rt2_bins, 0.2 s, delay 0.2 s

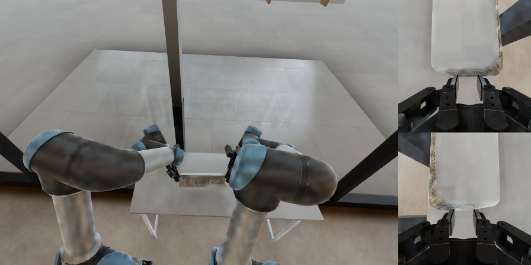R 457 -149 99, -42 35 -84, 90 4 -43, 28. L 443 123 97, -41 -44 -80, -88 -4 48, 28. Camera -68 2 1003, 68 2 -73, 5 -100 3

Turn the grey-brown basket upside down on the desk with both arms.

0 123 128 124 129 99 128 173 122 129 124 128 100 128 171
